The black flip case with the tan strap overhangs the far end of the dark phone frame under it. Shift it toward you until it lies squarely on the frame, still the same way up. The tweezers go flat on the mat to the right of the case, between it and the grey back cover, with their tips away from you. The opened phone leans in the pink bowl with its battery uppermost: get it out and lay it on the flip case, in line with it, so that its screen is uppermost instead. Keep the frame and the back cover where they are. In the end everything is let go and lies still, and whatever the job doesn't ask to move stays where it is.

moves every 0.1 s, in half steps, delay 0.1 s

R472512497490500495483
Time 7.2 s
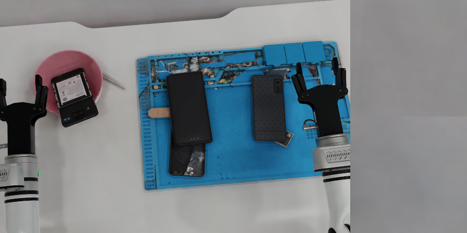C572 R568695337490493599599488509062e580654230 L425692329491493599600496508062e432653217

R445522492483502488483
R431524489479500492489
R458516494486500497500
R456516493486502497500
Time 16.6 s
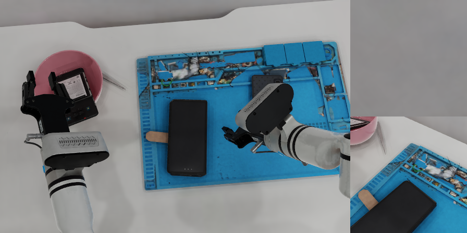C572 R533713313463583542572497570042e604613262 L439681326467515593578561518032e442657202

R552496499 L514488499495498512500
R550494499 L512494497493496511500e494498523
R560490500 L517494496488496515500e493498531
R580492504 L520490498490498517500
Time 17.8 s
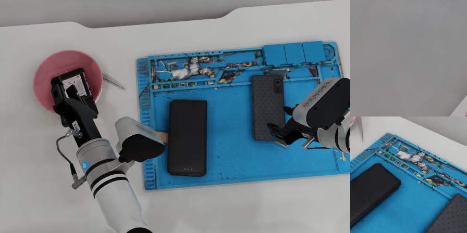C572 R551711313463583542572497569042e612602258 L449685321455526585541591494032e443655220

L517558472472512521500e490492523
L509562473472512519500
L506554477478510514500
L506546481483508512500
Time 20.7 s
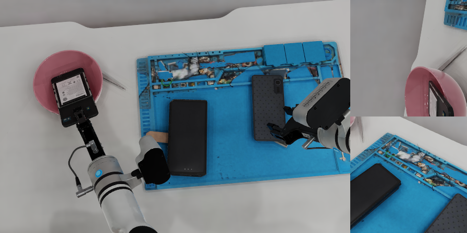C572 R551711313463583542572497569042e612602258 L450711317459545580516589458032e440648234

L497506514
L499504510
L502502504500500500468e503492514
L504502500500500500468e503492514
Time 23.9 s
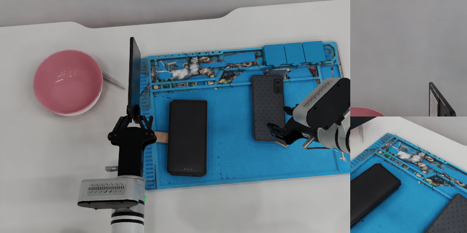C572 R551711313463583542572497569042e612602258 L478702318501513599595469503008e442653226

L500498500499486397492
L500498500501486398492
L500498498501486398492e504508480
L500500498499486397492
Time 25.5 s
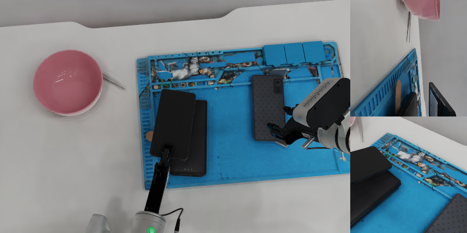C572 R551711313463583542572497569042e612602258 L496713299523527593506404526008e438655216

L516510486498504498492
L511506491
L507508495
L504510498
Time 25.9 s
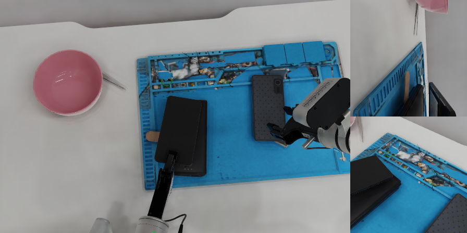C572 R551711313463583542572497569042e612602258 L497716297525528593506404527008e440655216

L502512498
L504512498
L504508498
L504504498
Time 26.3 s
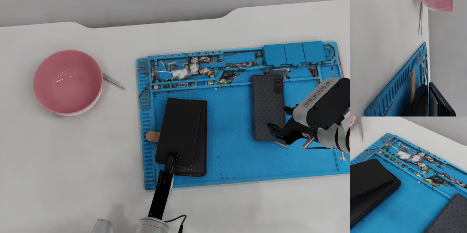C572 R551711313463583542572497569042e612602258 L497718297525528593506404527008e442656215

hold
L504498498
L504498498
L504498498
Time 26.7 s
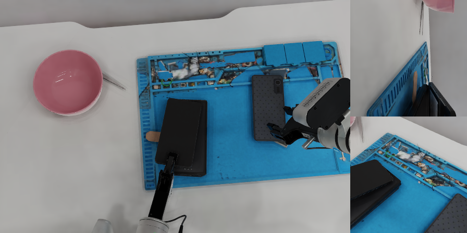C572 R551711313463583542572497569042e612602258 L497718297525528593506404527008e442656215

hold
hold
hold
hold
L514502499490510495514
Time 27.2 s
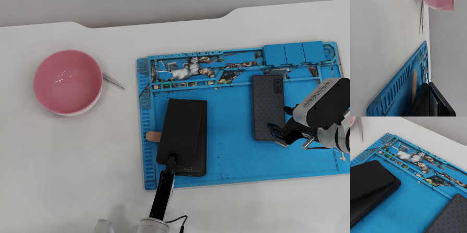C572 R551711313463583542572497569042e612602258 L498718297525527593506404527008e440655216

L526504497481520490510
L524508498477524488520
L520512498477522488512
L518516498477522488508
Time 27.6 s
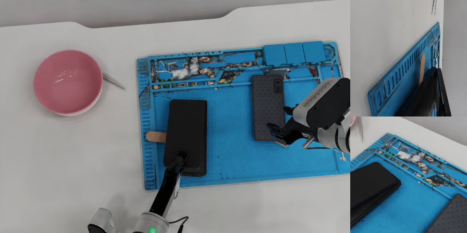C572 R551711313463583542572497569042e612602258 L503720296541538583503408540028e432652222

L520518498477522488500
L509512491486512495500
L500502484
L496500476
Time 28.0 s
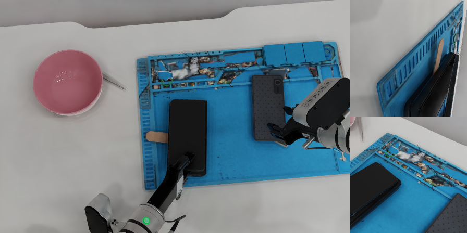C572 R551711313463583542572497569042e612602258 L506722294551543575502413548029e427648226

L495504475
L495502473
L497502474
L496482478
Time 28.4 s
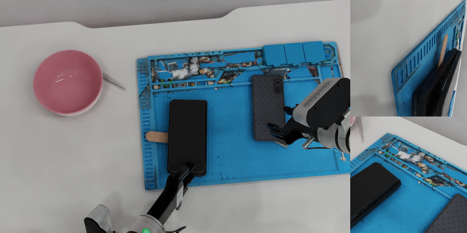C572 R551711313463583542572497569042e612602258 L506722289551543575502413549030e425649224

L496462479
L497442486
L497432490
L496458496e475490489
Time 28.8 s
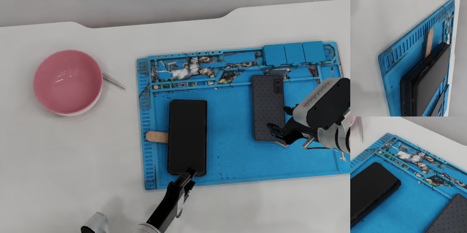C572 R551711313463583542572497569042e612602258 L506711285551543575504412548030e421647222

L496488500e489498489
L496504500
hold
hold
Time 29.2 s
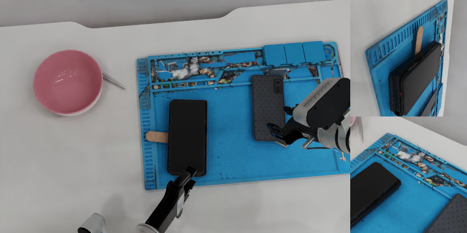C572 R551711313463583542572497569042e612602258 L506710285551543575502413549030e418646222

hold
L483504526501504514528
L470506553503508526528
L475498550504506521518
L479500546502508520500
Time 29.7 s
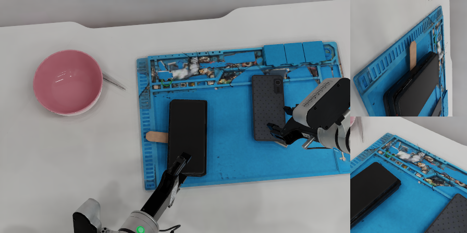C572 R551711313463583542572497569042e612602258 L501711293547549573518414547057e417641229

L474504556501510528500
L477496552502506522500
L479498548502506520500
L472506555503510526500
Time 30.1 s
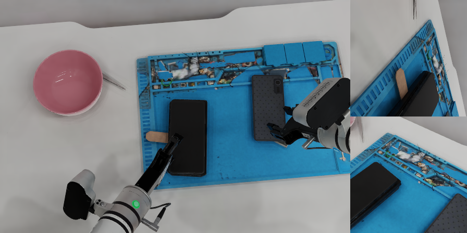C572 R551711313463583542572497569042e612602258 L497712301543556571532417546057e418636238

L475502552504508522500
L477502550504506524500
L476510556503508528500
L479504550504506522500
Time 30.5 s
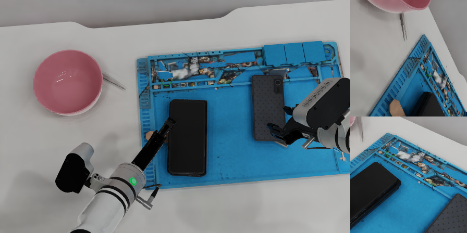C572 R551711313463583542572497569042e612602258 L491713312535562570550424542057e421629247

L477508550504506524500
L474516556503508528500
L479508550504506522500
L481512548504506522500
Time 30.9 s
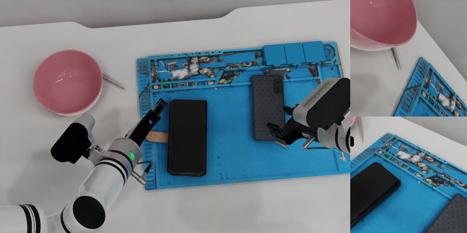C572 R551711313463583542572497569042e612602258 L485716323526566571565434537057e429623255

L480520554503506528500
L483512550504504524500
L485512549506506523500
L483518549505506525500e544508507
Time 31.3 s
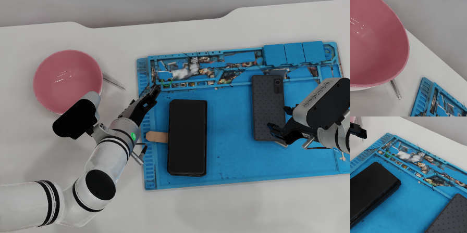C572 R551711313463583542572497569042e612602258 L482719331518568571576444534057e436621258

L481516548504504522500
L493508527501502510500
L494506521503502510500
L494510521503502512500
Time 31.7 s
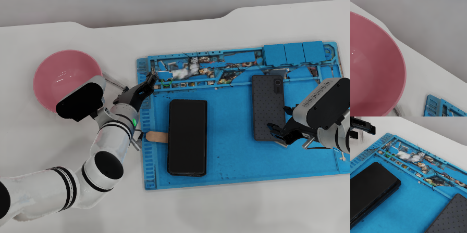C572 R551711313463583542572497569042e612602258 L478721339511568572583453531057e442622259

L494508523503502512500
L494504521501502508500
L496504516501502506500
L499504514501502506500
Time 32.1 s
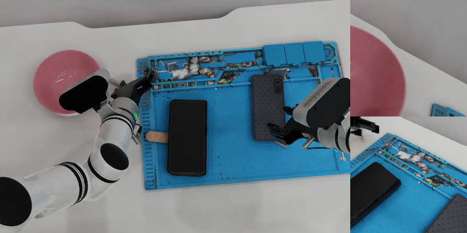C572 R551711313463583542572497569042e612602258 L477722343507568573586458530057e447624259

L499506512501502508500
L499504514501502506500
L499502514501502506500
L499500508
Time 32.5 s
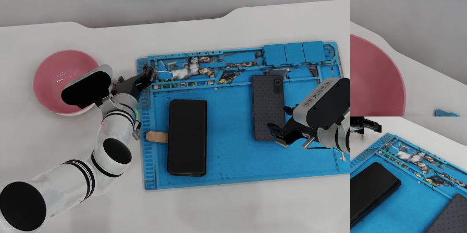C572 R551711313463583542572497569042e612602258 L476724345505568573588463528057e450625258

L504500502
hold
hold
hold
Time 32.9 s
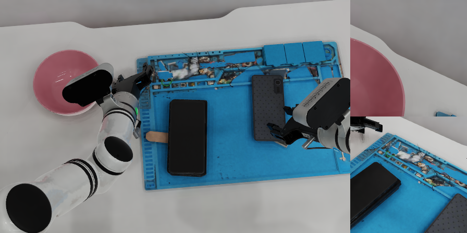C572 R551711313463583542572497569042e612602258 L476724345505568574589463528057e452627257

hold
L495510508
L486522515
L485528509
L494526501
L499518494
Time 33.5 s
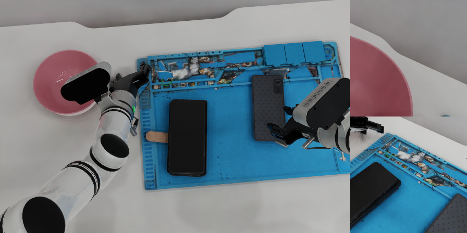C572 R551711313463583542572497569042e612602258 L474728347505567574589463527057e454631254

L497510490
L492504483
L486500476
L483500472
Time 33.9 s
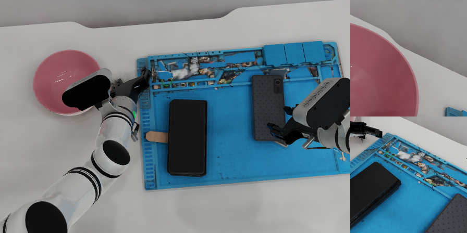C572 R551711313463583542572497569042e612602258 L474729344505567574589463528057e452631254

L485500470
L485500472
L484500476
L491490487500500500492
